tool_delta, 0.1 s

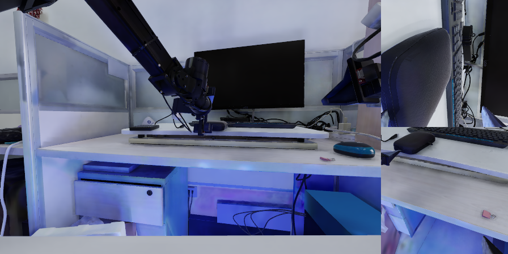R 260 -19 279, -19 30 94, 98 3 19, 88. L 63 3 599, 32 31 90, 11 -95 29, 80. Camera 112, 0 7 100, 100 1 0

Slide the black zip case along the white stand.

R500500500 L499499502501499501501
